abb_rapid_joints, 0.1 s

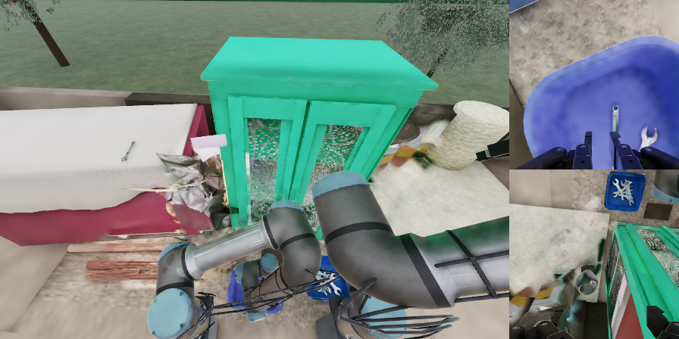R joints 1 -115 75 -52 -61 -89, 267 -529 996, 49 -1 -87, -1 100 -2, 87. L joints 14 -20 133 -203 -90 -137, 211 -5 109, 0 0 -100, -87 50 0, 22. Camera -83 63 1327, 68 0 -73, 0 -100 0
T_ROB_R: MoveAbsJ [0.6,-114.8,75.4,-51.7,-60.8,-89.4], vmax, fine, tool0;
T_ROB_R: g_MoveTo 87.5;
T_ROB_L: MoveAbsJ [13.5,-19.9,132.6,-203.0,-90.0,-136.6], vmax, fine, tool0;
T_ROB_L: g_MoveTo 22.2;

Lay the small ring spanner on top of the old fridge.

T_ROB_R: g_MoveTo 87.6;
T_ROB_L: MoveAbsJ [12.2,-14.3,132.3,-208.3,-90.0,-138.0], vmax, fine, tool0;
T_ROB_L: g_MoveTo 22.3;
